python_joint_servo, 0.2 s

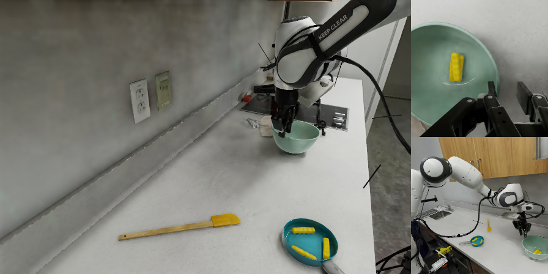R joints 7 33 -23 -104 3 136 -8, 630 -194 110, -2 -18 -98, 11 98 -18, 31. Camera 367 553 482, 55 -69 -47, -78 -63 1
arm.servo_j([0.114, 0.573, -0.401, -1.811, 0.056, 2.369, -0.142])
arm.gripper.move(0.031)

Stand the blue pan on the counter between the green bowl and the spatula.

arm.servo_j([0.205, 0.443, -0.427, -2.002, 0.034, 2.416, -0.007])
arm.gripper.move(0.037)
